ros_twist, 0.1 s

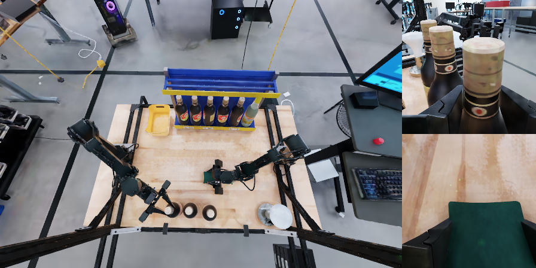R -109 -25 14, 2 81 -59, 100 -1 1, 51. L -273 136 199, -52 -84 -14, -85 53 -1, 28. Camera -252 7 929, 41 1 -91, 2 -100 0

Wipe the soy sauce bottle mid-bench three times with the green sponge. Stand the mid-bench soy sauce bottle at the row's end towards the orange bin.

right_twist: {linear: {x: 0.002, y: 0.000, z: -0.003}, angular: {x: 0.00, y: 0.00, z: 0.00}}
right_gripper: {position: 0.017}
left_twist: {linear: {x: 0.000, y: 0.001, z: 0.012}, angular: {x: -0.04, y: 0.05, z: 0.01}}
left_gripper: {position: 0.000}
